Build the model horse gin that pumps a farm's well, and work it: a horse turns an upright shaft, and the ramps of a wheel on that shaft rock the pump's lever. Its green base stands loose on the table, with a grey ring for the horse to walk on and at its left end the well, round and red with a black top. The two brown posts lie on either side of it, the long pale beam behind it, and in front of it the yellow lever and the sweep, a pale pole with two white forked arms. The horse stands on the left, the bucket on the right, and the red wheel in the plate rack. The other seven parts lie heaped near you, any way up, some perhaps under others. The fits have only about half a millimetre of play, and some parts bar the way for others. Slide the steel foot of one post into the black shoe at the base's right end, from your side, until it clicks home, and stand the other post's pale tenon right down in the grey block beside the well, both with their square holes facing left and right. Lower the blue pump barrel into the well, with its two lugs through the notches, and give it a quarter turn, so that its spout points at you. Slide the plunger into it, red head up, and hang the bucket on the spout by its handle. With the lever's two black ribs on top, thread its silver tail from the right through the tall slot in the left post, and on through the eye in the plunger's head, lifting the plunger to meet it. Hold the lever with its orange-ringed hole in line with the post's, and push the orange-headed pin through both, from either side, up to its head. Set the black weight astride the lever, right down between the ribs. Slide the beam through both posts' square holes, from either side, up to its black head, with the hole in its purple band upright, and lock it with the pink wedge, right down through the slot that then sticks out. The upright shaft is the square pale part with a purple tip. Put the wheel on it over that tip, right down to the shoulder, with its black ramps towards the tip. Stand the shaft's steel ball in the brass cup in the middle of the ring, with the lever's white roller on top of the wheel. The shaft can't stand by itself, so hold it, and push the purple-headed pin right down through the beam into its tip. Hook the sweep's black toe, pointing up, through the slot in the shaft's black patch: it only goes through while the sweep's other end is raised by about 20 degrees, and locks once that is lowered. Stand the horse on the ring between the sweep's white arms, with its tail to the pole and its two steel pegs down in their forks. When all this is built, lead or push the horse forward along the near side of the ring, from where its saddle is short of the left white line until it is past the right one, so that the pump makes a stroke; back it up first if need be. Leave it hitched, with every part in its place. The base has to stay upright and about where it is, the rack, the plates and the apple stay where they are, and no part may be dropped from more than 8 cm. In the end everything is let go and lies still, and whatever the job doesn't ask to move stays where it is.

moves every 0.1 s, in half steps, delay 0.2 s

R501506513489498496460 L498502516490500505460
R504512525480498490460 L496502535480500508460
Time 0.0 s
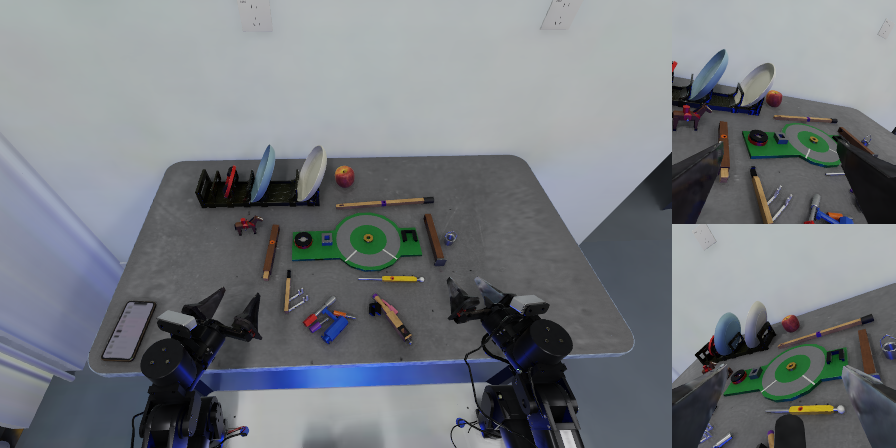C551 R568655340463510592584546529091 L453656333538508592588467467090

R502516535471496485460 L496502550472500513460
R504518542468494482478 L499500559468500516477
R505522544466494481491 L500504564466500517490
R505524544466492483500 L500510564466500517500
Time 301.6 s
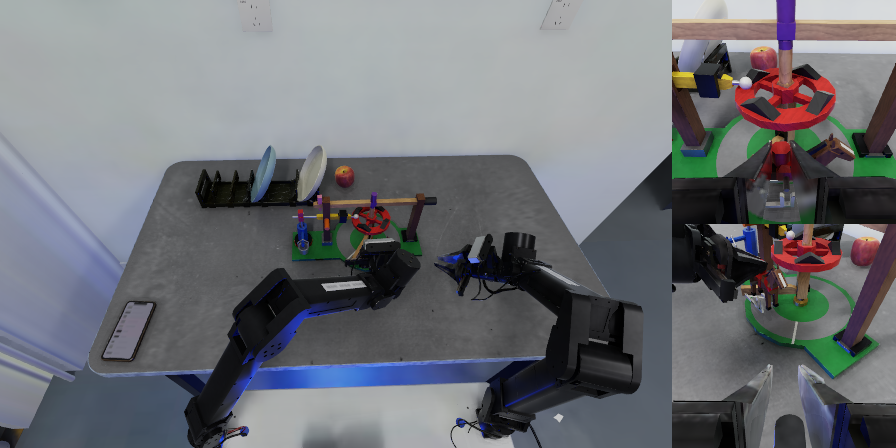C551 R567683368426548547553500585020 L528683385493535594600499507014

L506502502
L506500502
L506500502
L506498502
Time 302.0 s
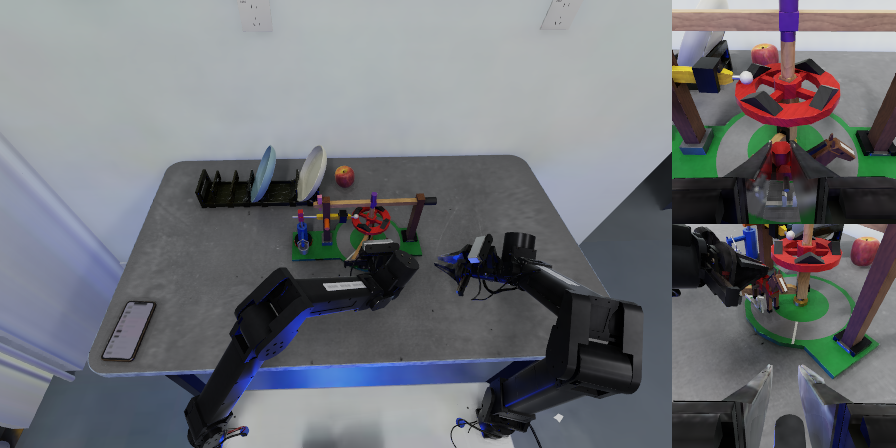C551 R567683368426548547553500585020 L527684386493535593600500508014

L506496500
L504496500
L504498501
hold
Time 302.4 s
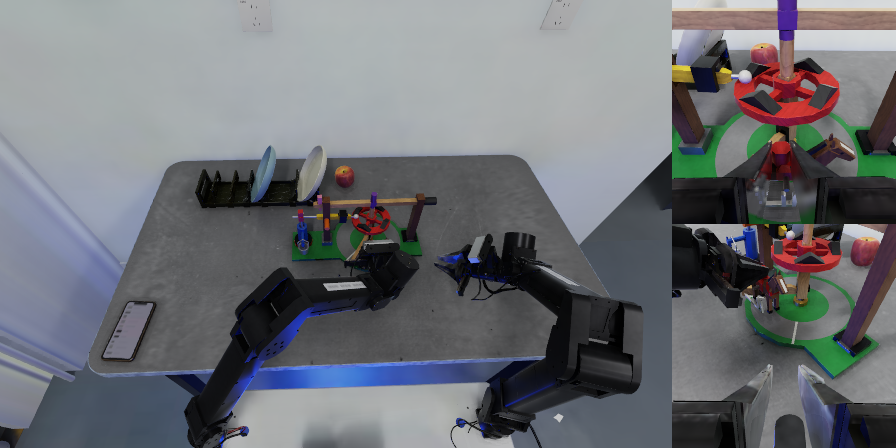C551 R567683368426548547553500585020 L527684386493535593600500507014

hold
hold
hold
L501500498
L501502496
L501502498
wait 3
L501506498
L501512498
L501518498
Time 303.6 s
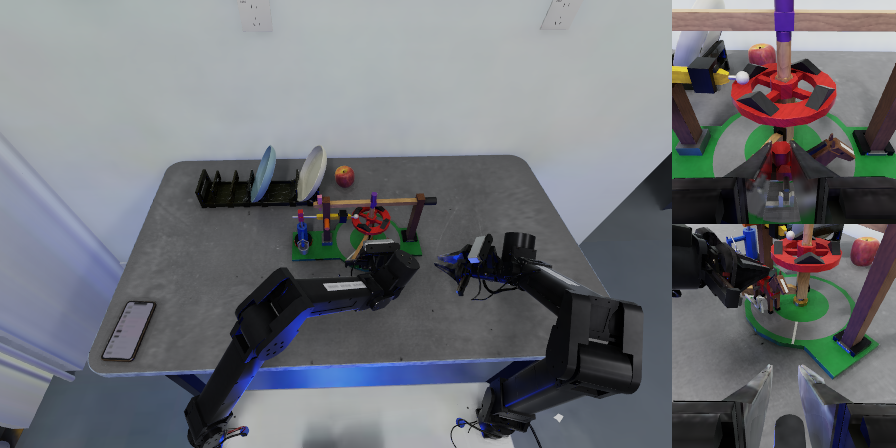C551 R567683368426548547553500585021 L528684386494535594600499507014

L498520499
L498512499
L498506499
hold
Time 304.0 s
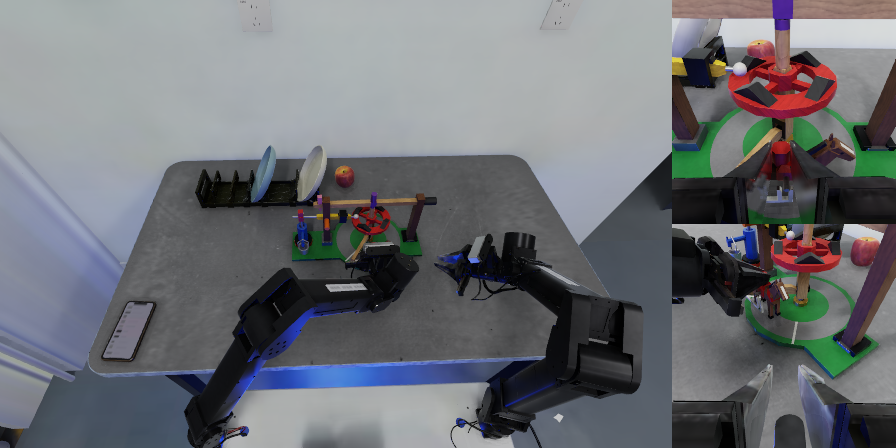C551 R567683368426548547553500585021 L528687386494535594600499507014

hold
hold
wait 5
L499502502
L499504502500498500490
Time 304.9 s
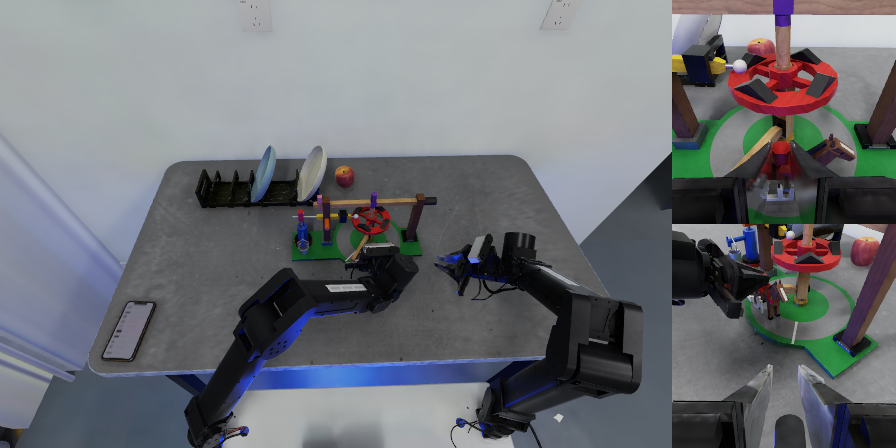C551 R567683368426548547553500585021 L528687386494535594600499507014

L499504502498496499490
L497502501
L498500499
L499500497
L498502499
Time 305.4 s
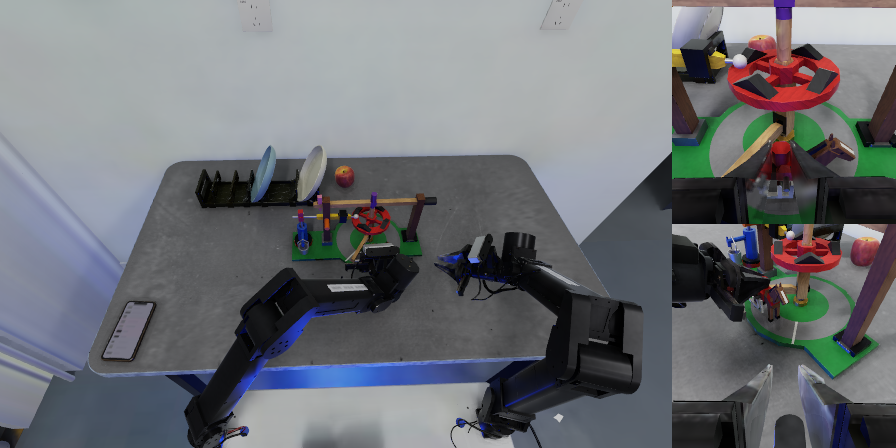C551 R567683368426548547553500585021 L528688386493536593600499508014

hold
L499508502
L499512502
L498516499
L498514499
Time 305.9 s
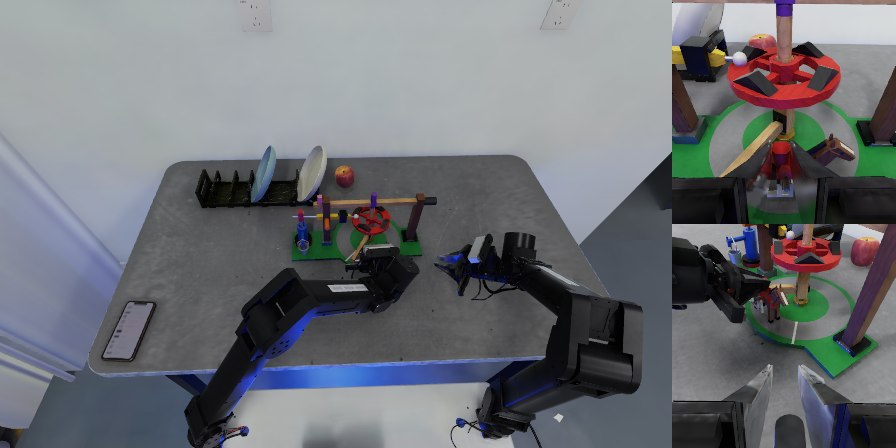C551 R567683368426548547553500585021 L528690386493536593600499508014

L500512500
L500506500
hold
hold
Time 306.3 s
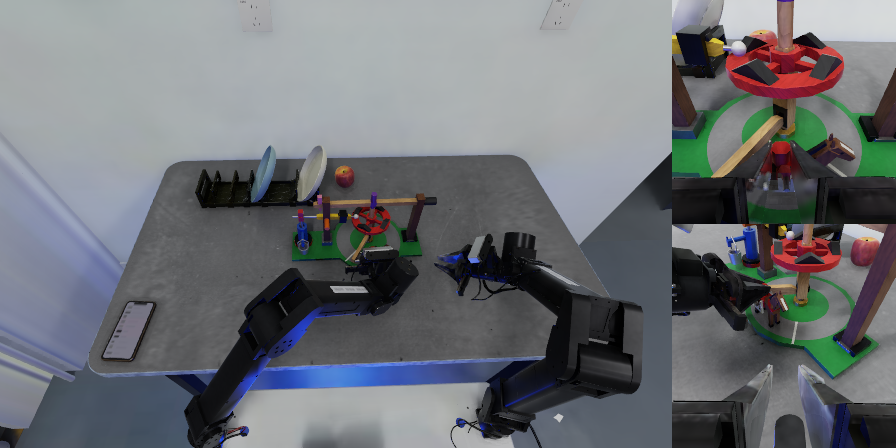C551 R567683368426548547553500585021 L528691386493535593600499508014

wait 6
R489496513502510501500 L500502500500500500514
R480494525503520503500 L500502500500500500508
R471494532503534503500 L500492472500500500505
R468494535505542504500 L500474447
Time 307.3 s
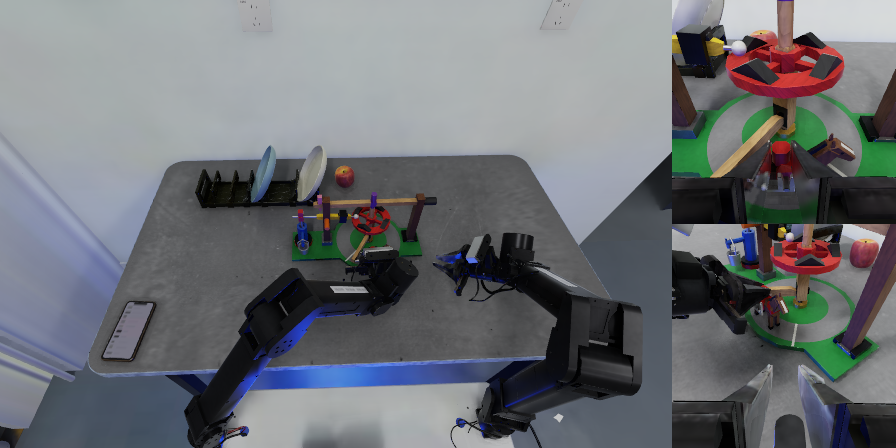C551 R565683370427546550556499583021 L528692386492535593600499509023

R470494529505542504500 L477466447501504498500
R475494521505540504500 L446468463499504497500
R480496514505534504500 L437476481496504499500
R481498510505532504500 L439478486496506499500
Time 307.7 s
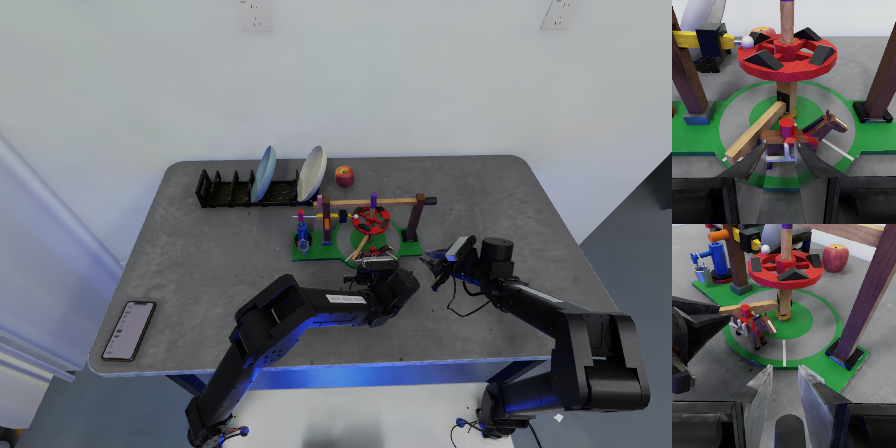C551 R557683373439544566573498569021 L523689376494537593600500506021

R478500507505532504500 L438480483496510499500
R477500504505534504500 L433478486496510499500
R489496507505524504500 L460480494499508497500
R489496507505524504500 L460482492501508498500
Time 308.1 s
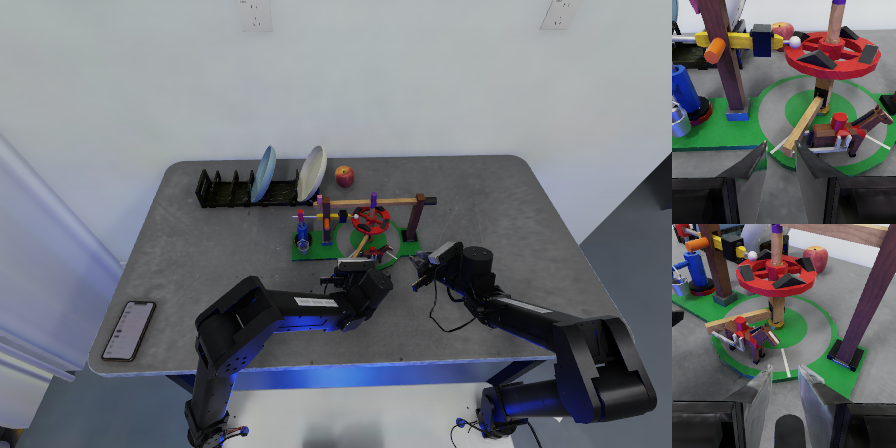C551 R551684373450542576583497556021 L510687373498541591600500502021

R478502501505528504500 L447484487498510499500
R471506498505532504500 L432476488498508499500
R489500502503526503500 L460480494499506497500
R488498504505526504500 L460484492498508499500
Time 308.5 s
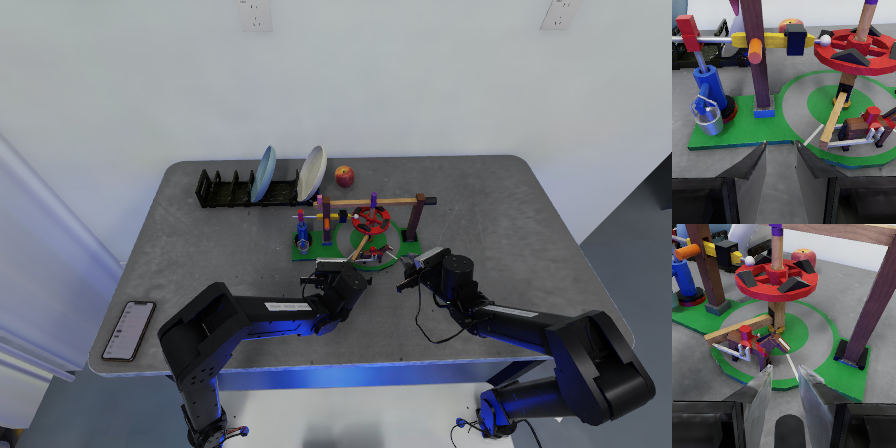C551 R545685372460540582589498545021 L498685370502543590600500498021

R476504502505528504500 L447484487496510500500
R467504503507532505500 L430478487497510501500
R485496505507524505500 L459484491500508500500
R485496507507526505500 L461488490498510499500
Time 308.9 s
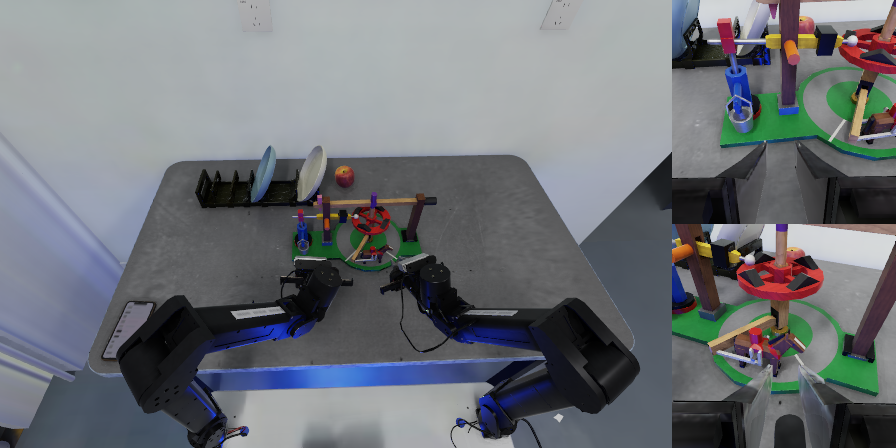C551 R539687372471538588594498533021 L488683368506546589600500494021

R471500509507528505500 L447484487496510499500
R461504507505532504500 L431478485497510501500
R483498506505524504500 L459484489499508502500
R494502517503520503500 L462486488497510501500
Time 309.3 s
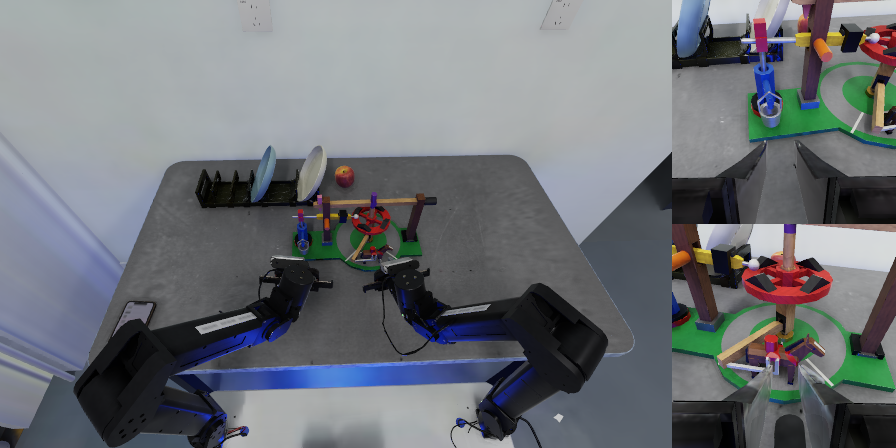C551 R531688373482535592598498520021 L477681366510548587599499489021

R491510531503518503500 L446484484496512500500
R482512536503516503500 L430480483497510501500
R492506523504512501500 L459488489499510502500
R504498508504508501500 L462490488497510501500
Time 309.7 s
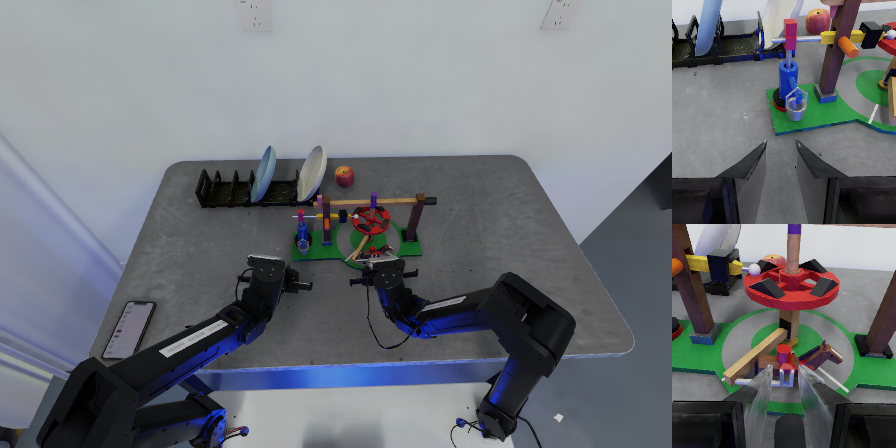C551 R527690377489534593599499512021 L466679363513551585599500486021

R508498501502506501500 L448484485497512501500
R508498501502506501500 L433480484497512501500
R508498501502506501500 L462486488497512501500
R508498501 L464486487497512501500
